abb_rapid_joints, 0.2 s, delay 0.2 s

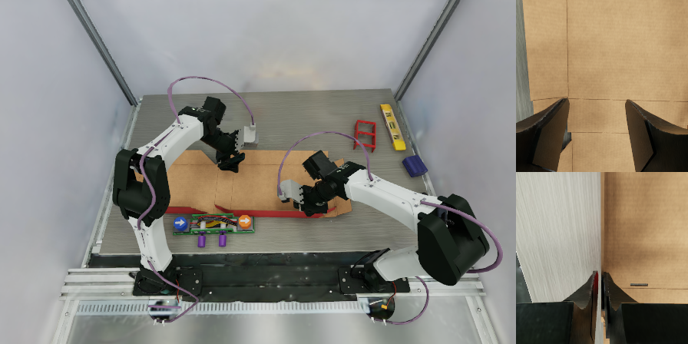R joints 34 83 51 -43 -21 -51, 201 -126 54, -1 42 -91, 100 -3 -3, 2. L joints -20 112 91 -56 35 67, 367 101 98, -2 -62 -79, -100 1 2, 60. Camera -112 24 853, 50 1 -87, -1 -100 -2
T_ROB_R: MoveAbsJ [33.9,83.2,50.7,-43.0,-20.6,-51.0], vmax, fine, tool0;
T_ROB_R: g_MoveTo 2.5;
T_ROB_L: MoveAbsJ [-19.9,111.8,91.4,-56.0,35.4,66.8], vmax, fine, tool0;
T_ROB_L: g_MoveTo 60.4;

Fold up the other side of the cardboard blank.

T_ROB_R: MoveAbsJ [33.9,84.1,50.9,-43.0,-21.0,-51.1], vmax, fine, tool0;
T_ROB_R: g_MoveTo 0.0;
T_ROB_L: MoveAbsJ [-24.8,120.1,101.6,-51.6,39.9,59.7], vmax, fine, tool0;
T_ROB_L: g_MoveTo 68.2;
